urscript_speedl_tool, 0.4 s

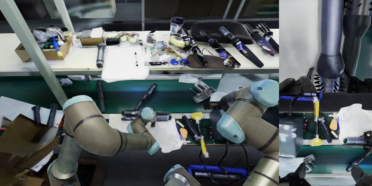R 355 570 407, 2 88 47, -100 1 3, 88. L 93 967 598, 20 87 44, -2 -45 89, 57. Camera 997, -2 74 67, 100 2 0

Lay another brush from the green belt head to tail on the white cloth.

speedl(in_tool([0.000, 0.000, 0.000, 0.00, 0.00, 0.00]), a=5) # right
rq_move(0) # right
speedl(in_tool([0.000, 0.000, 0.000, 0.00, 0.00, 0.00]), a=5) # left
rq_move(50) # left
